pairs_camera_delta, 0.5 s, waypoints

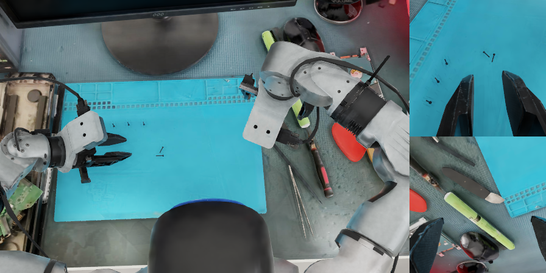R 115 -52 807, 5 23 97, -91 -38 13, 81. L -140 19 838, 81 -4 59, 30 88 -36, 23. Camera 851, 0 -33 -94

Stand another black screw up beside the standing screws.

R: position x=+111 y=+36 z=-28 rotation rx=-10.7 ry=-0.5 rz=+14.5 grip=+1 | L: position x=+29 y=+12 z=+16 rotation rx=+2.6 ry=+4.6 rz=+5.7 grip=-1
